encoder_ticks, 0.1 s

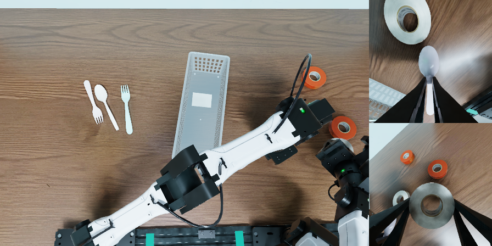R joints -36 47 19 -17 -9 14, 218 -379 97, 65 -28 -71, -62 -73 -28, 73. L joints -63 153 148 -83 1 -3, 239 -202 57, 1 -2 -100, -86 -51 0, 13. Camera 54 25 792, 34 0 -94, 0 -100 0
1639,2588,2262,1850,1945,2203,73,1333,3785,3732,1099,2061,2018,13

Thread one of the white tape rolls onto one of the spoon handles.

1639,2588,2262,1850,1945,2203,50,1367,3726,3701,1087,2091,1920,0
